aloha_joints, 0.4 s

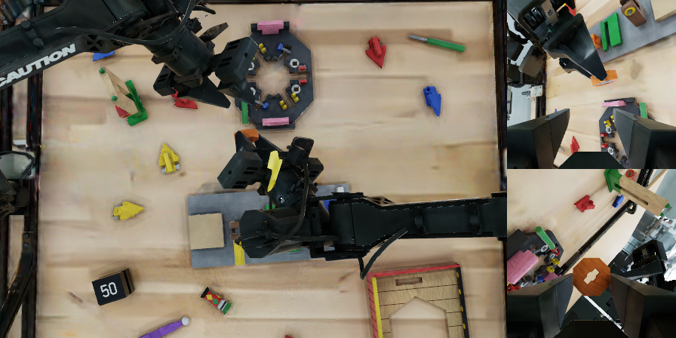R joints 6 113 72 -5 52 96, 87 26 137, 74 51 -45, 0 66 75, 36. L joints 36 111 88 -49 46 -49, 142 45 175, -46 -60 -65, 4 72 -69, 50. Camera 3 -4 870, 5 3 -100, 0 -100 -3
[0.622, 1.929, 1.539, -0.862, 0.807, -0.856, 0.63, 0.100, 1.979, 1.262, -0.079, 0.907, 1.675, 0.46]

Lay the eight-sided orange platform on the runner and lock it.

[0.628, 1.988, 1.587, -0.882, 0.831, -0.891, 0.61, 0.086, 1.976, 1.232, -0.044, 0.964, 1.661, 0.00]
